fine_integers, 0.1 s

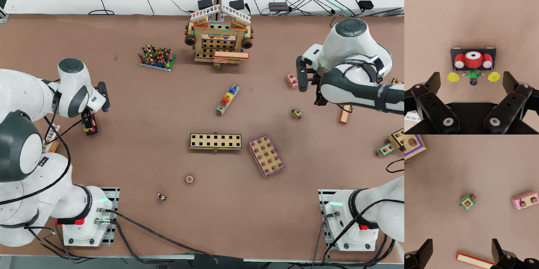R 408 -369 207, 0 -17 -99, 100 -1 0, 82. L 354 561 83, -9 28 -96, -94 -33 0, 88. Camera -49 58 1044, 33 1 -95, 1 -100 -1
40826,-36919,20731,21477,21180,-1739,8235,35429,56130,8289,-24032,17057,3535,8804

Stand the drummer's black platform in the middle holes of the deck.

41031,-36896,20630,21505,21133,-1804,8218,35156,56572,4697,-24295,17109,3215,8807
